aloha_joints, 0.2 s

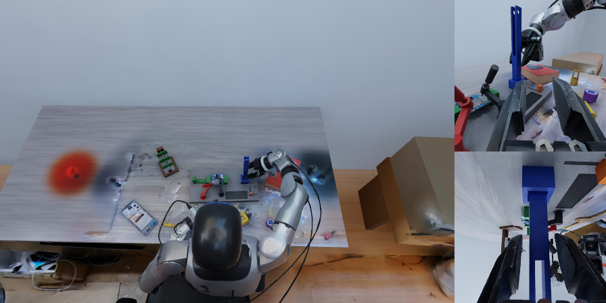R joints -90 -42 124 51 -92 25 -71, 342 -79 99, -7 72 -69, -100 -8 1, 33. L joints 14 35 -27 -13 -26 -31 -28, 204 30 109, 59 -79 20, -81 -59 4, 27. Camera -99 -28 1049, 50 3 -87, 2 -100 -2
[0.241, 0.612, -0.467, -0.229, -0.449, -0.548, -0.485, 0.32, -1.566, -0.731, 2.159, 0.895, -1.613, 0.428, -1.231, 0.40]

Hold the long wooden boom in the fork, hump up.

[0.241, 0.612, -0.467, -0.229, -0.449, -0.548, -0.485, 0.33, -1.561, -0.726, 2.159, 0.914, -1.611, 0.427, -1.238, 0.41]
